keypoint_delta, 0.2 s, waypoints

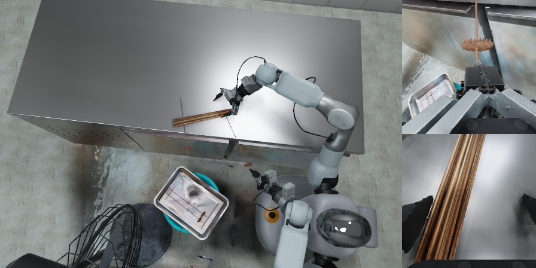R 77 1267 446, -70 64 -32, -42 0 91, 92. L 228 1269 145, -51 59 63, 86 34 38, 0. Camera 2072, 0 97 24, 100 0 0

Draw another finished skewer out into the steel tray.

R500500500500500500500500500 L500500500496499498504502502
